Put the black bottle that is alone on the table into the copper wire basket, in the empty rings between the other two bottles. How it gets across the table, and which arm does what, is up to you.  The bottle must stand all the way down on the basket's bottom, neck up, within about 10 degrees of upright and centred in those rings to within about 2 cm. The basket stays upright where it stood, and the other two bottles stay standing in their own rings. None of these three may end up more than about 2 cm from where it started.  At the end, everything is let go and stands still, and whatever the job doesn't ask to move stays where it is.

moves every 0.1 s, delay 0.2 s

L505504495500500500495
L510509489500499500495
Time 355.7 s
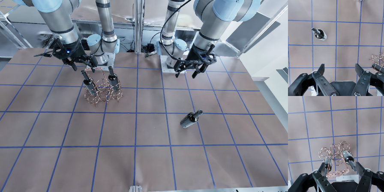C560 R432610346498600501400498504087 L561606339495600493400495496088

L521519477499496499490
L531527467499494499490
L542536456498491498487
L550543449498489497490
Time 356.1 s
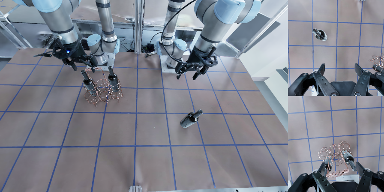C560 R432610346498600501400498504087 L564609335496600493400495495083

L556548443498487497487
L559551440497486496489
L558550441497486497486
L555548444497487497489
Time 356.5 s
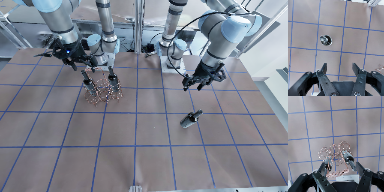C560 R432610346498600501400498504087 L576619323499600491401497485073

L547540452498489497486
L539533460499492498489
L527522473499495499492
L517514483500497499495
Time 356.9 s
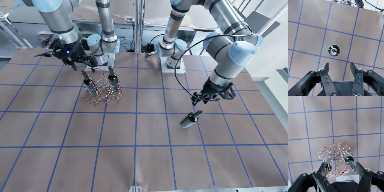C560 R432610346498600501400498504087 L588630310502599489403499475061

L510508491
L505504495
L503502497
L502501498
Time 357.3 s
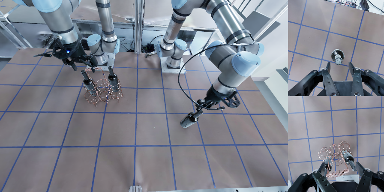C560 R432610346498600501400498504087 L592633306503599489404500473056

hold
hold
hold
hold
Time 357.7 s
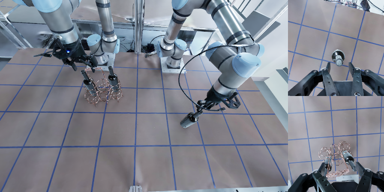C560 R432610346498600501400498504087 L593633305504599489404500473056

hold
L499509500
L500519499
L500531498
L500539498
L500540498
L500538498
L500531498
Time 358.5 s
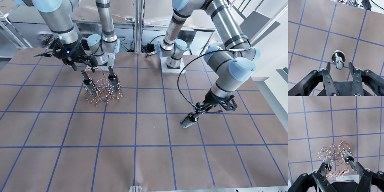C560 R432610346498600501400498504087 L593640304504599488404500473056

L500525498
L500517499500500500460
L499511500500500500460
L499507500500500500460
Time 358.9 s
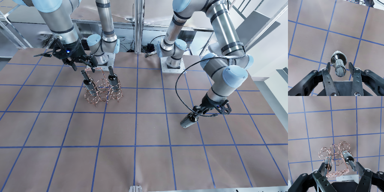C560 R432610346498600501400498504087 L593648304504599488404500473056

L499504501
L499503501500500500460
L499502501500500500467
L499502501500501501471
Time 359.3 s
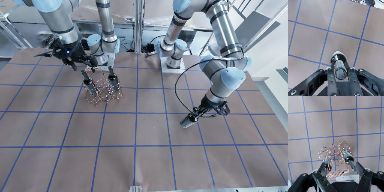C560 R432610346498600501400498504087 L593649304504599488404500473030

L499502501500501501471
L499502501501501501471
L499502502
L499502502
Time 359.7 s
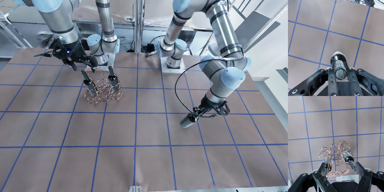C560 R432610346498600501400498504087 L593649303503599488404500473030

L499502502
L500502501
L500502501
L500491501
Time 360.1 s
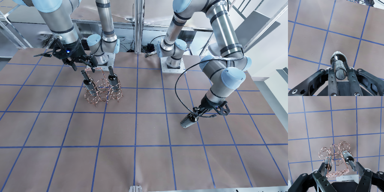C560 R432610346498600501400498504087 L593649304503599488404500473030

L500481501
L499459501
L499437500
R490499504 L496418503
R480498509 L492406506
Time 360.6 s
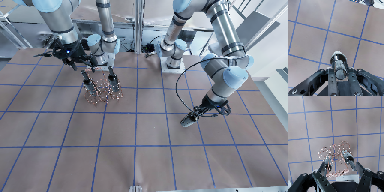C560 R432610346498600501400498504087 L593643304503599489404500473029

R462496516 L480405515
R448494523 L468407524
R437493527 L450427537
R431492530 L436446547
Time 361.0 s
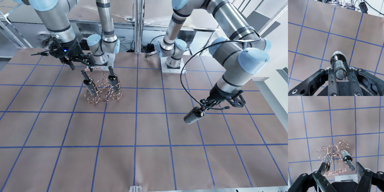C560 R426609348497600501400497504087 L591622306503599489404500473029

R428492532 L425465555
R426492533 L419477560
R425492533 L416486563
R425491533 L415489564
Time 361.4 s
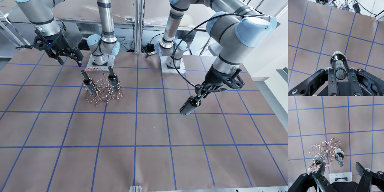C560 R410607355498600501400497504087 L575610317503599489404500473029

R425491533 L414491565
R425491534 L414492565
R426492534 L414492566
R426492534 L414493566
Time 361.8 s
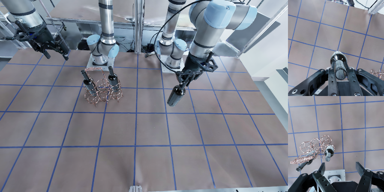C560 R391605363498600501400498504087 L555607332503599489404500473029

R435493529 L414493566
R444494525 L415493565
R461495518 L415493565
R476496512 L415493565
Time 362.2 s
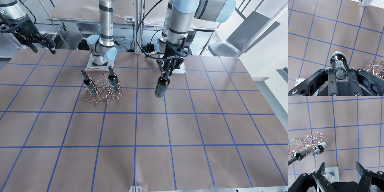C560 R374604370498600501400498504087 L534606347503599489404500473029

R487497506 L414493566
R494498503 L414492566
R497499501 L414491565
L414492565
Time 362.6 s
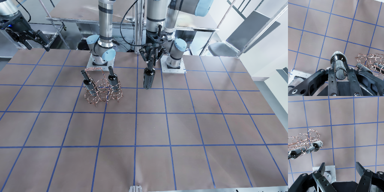C560 R369603373498600501400498504087 L513604363503599489404500473029

L414492565
L414492565
L414493564
L413493564
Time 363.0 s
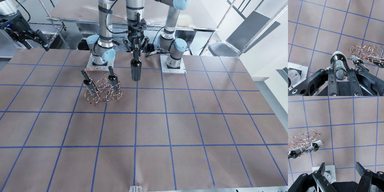C560 R368603373498600501400498504087 L493603378503599489404500473029

L410493558
L407493553
L403494537
L400495523
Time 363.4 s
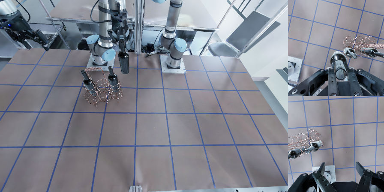C560 R368603373498600501400498504087 L471601393503599489404500473029

L401498501
L402501483
L417506462
L432511446
